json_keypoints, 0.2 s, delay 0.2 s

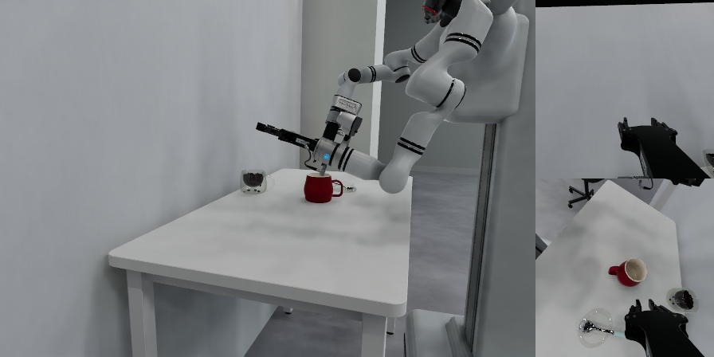R 413 -120 119, 25 42 -87, 91 19 36, 23. L 481 271 249, 95 -7 30, -3 -99 -12, 62. Camera 191 1197 307, 29 -94 -19, -95 -30 0
{"right": {"points": [383.1, -171.1, 223.5, 393.6, -124.2, 111.5, 432.8, -116.1, 126.7]}, "left": {"points": [367.0, 278.9, 213.7, 480.0, 230.0, 244.0, 482.7, 311.3, 254.3]}}

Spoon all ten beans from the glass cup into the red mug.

{"right": {"points": [390.4, -186.6, 226.7, 395.3, -148.6, 110.9, 430.6, -128.3, 127.3]}}
